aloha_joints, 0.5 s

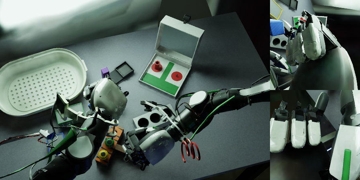R joints -35 -73 59 -83 46 -76, 320 54 80, 21 35 -91, 57 -80 -18, 26, tips 42 99 68, 45 48 73, 24 75 5, 38 73 -10, 51 70 -25. L joints 19 -44 28 96 20 12, 407 123 191, 20 -1 -98, 62 -77 13, 21, tips 35 -92 74, 37 -45 76, 22 -73 12, 37 -72 -1, 51 -71 -14. Camera -18 164 1008, 46 -17 -87, -35 -94 0
[0.340, -0.761, 0.493, 1.672, 0.355, 0.209, 0.22, 0.035, -0.092, 0.074, 0.037, -0.045, 0.076, 0.022, -0.073, 0.012, 0.037, -0.072, -0.001, 0.051, -0.071, -0.014, -0.617, -1.279, 1.021, -1.452, 0.807, -1.330, 0.26, 0.042, 0.099, 0.068, 0.045, 0.048, 0.073, 0.024, 0.075, 0.005, 0.038, 0.073, -0.010, 0.051, 0.070, -0.025]

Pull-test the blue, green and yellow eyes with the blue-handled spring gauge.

[0.304, -0.928, 0.711, 1.825, 0.182, 0.091, 0.02, 0.035, -0.092, 0.074, 0.037, -0.045, 0.076, 0.022, -0.073, 0.012, 0.037, -0.072, -0.001, 0.051, -0.071, -0.014, -0.606, -1.243, 1.013, -1.347, 0.831, -1.219, 0.34, 0.042, 0.099, 0.068, 0.045, 0.047, 0.073, 0.024, 0.075, 0.005, 0.038, 0.073, -0.010, 0.051, 0.070, -0.025]
